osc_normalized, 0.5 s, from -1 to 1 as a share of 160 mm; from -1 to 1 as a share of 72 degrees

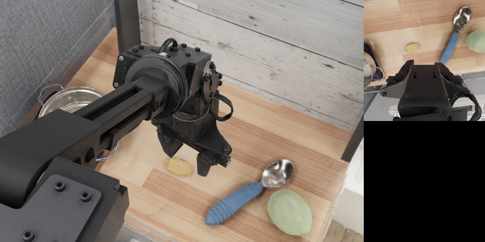R 269 17 83, 2 -2 -100, -14 -99 2, 40. Camera -7 -115 606, 50 26 -83, 46 -89 0

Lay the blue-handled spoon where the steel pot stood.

[0.020, -0.272, -0.172, 0.010, 0.001, -0.171, -0.42]
